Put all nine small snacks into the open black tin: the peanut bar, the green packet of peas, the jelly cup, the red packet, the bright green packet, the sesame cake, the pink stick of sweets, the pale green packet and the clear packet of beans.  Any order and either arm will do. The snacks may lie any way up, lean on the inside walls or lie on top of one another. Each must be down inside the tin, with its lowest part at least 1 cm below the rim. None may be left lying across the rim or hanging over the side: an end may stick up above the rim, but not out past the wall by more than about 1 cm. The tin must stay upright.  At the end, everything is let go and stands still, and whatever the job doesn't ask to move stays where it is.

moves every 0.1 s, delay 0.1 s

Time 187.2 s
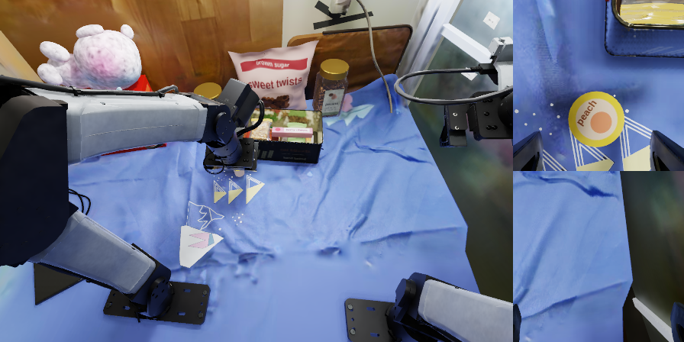C553 R583579322516592537598489486098 L479622348503592539600500491070

hold
L499509504
L498519507
L497524507
L497523505
L497516506
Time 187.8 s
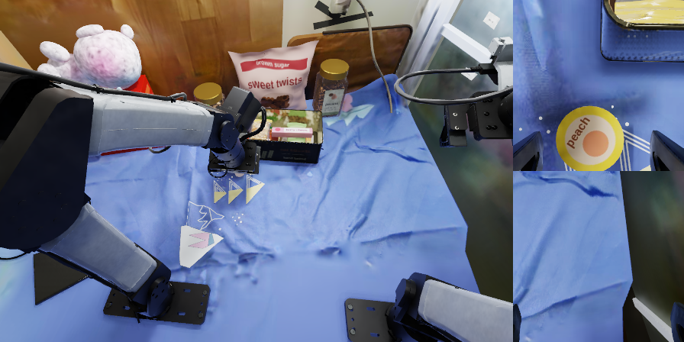C553 R583579322516592537598489486098 L480628350504592540599501490070

L497512505
L496508504
L496505503
L496503502499498499460
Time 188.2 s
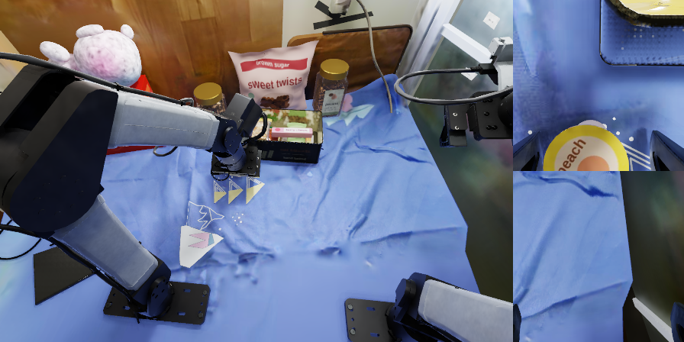C553 R583579322516592537598489486098 L481632351503592539599501490070

L497501502499498499460
L497501502499498499460
L497500502500498499464
L497500502500498499464
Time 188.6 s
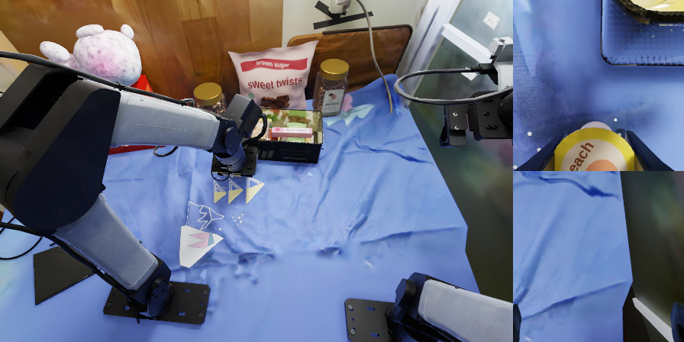C553 R583579322516592537598489486098 L480633352503592539599501490038

L497500502500498499464
L500475502502499497490
L503450502505499496490
L506431500505500495490
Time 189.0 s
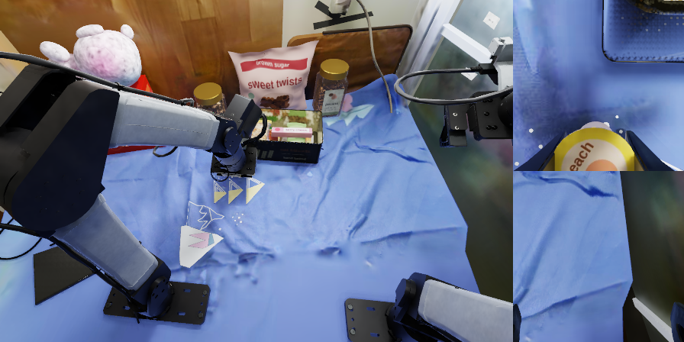C553 R583579322516592537598489486098 L479632350502593537599502490038

L513419504508500494490
L521428511505500495490
L527440517502500497490
L532452527503499497490
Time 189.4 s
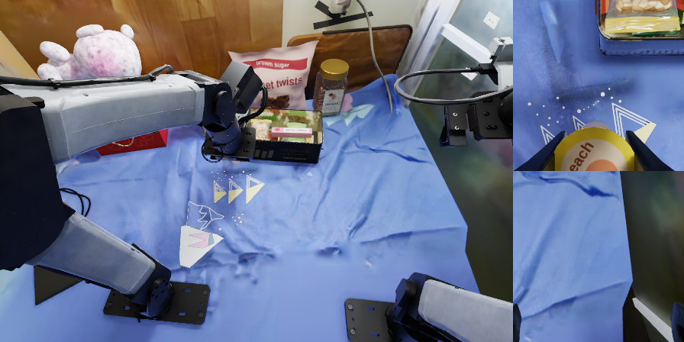C553 R583579322516592537598489486098 L481612349502593537599502488038

L533464529503498497490
L532469529503498498490
L532474530503498498490
L534478533504498498490
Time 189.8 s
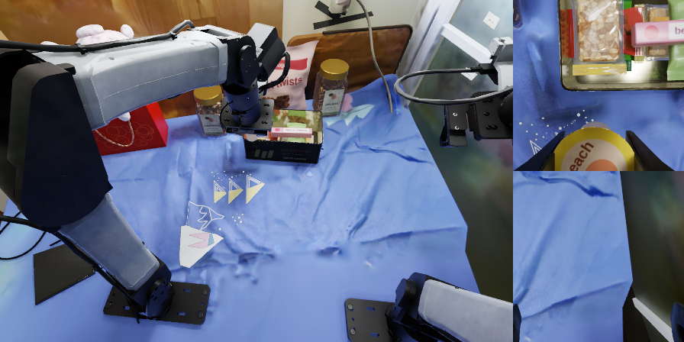C553 R583579322516592537598489486098 L491603357503593536599502487037

L534482532503498498490
L523485522503498498490
L524487522503498498490
L527487525503498498490
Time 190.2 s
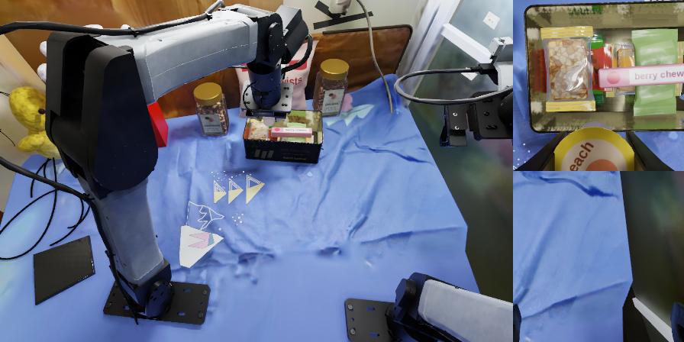C553 R583579322516592537598489486098 L501601366503593536599502486037

L535488532503498498490
L524492522503498498490
L523497522503498498490
L525499524503498498490
